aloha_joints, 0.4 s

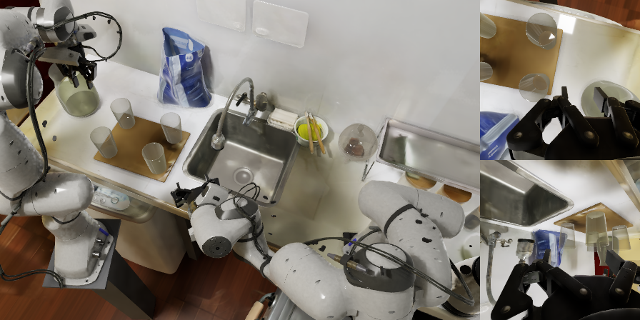R joints -16 -61 104 -134 -7 166 90, 152 118 164, 80 32 -50, -37 93 0, 89. L joints 6 1 0 -122 2 112 12, 486 535 229, -20 1 -98, 14 99 -2, 48. Camera -428 -56 1222, 53 2 -85, 4 -100 0
[0.100, 0.025, 0.006, -2.128, 0.034, 1.952, 0.214, 0.54, -0.277, -1.064, 1.819, -2.340, -0.127, 2.906, 1.579, 1.00]

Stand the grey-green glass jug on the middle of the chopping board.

[0.130, 0.067, 0.030, -2.070, 0.031, 2.056, 0.394, 0.55, -0.279, -1.064, 1.819, -2.338, -0.127, 2.907, 1.578, 1.00]
